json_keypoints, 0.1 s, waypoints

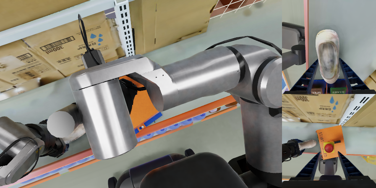R 326 48 265, 26 1 -97, 9 -100 1, 59. L 298 277 28, 1 -2 -100, 97 26 0, 64. Camera 205 11 846, 18 -6 -98, -33 -94 0
{"right": {"points": [294.7, 46.4, 380.4, 322.5, 87.0, 264.0, 329.5, 8.1, 265.1]}, "left": {"points": [297.1, 279.9, 147.9, 338.7, 288.1, 28.0, 257.3, 266.4, 27.9]}}

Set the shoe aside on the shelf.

{"right": {"points": [295.1, 46.9, 381.2, 322.6, 87.4, 264.5, 329.0, 7.4, 265.9]}, "left": {"points": [300.7, 281.3, 135.3, 324.7, 285.5, 15.3, 277.5, 272.8, 15.3]}}
